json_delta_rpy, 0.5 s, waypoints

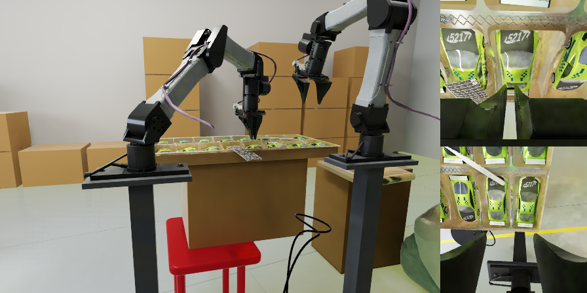R 276 -285 170, 33 5 -94, 0 -100 -5, 61. L 266 -55 44, 1 2 -100, 2 -100 -2, 9. Camera -625 269 181, 96 -22 -18, -23 -97 0

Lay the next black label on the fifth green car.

{"right": {"position": {"x": -0.1, "y": 0.2, "z": -0.1}}, "left": {"position": {"x": -2.0, "y": -6.5, "z": -3.6}, "rotation": {"roll": -2.3, "pitch": 0.0, "yaw": 0.2}, "grip": 0.07}}
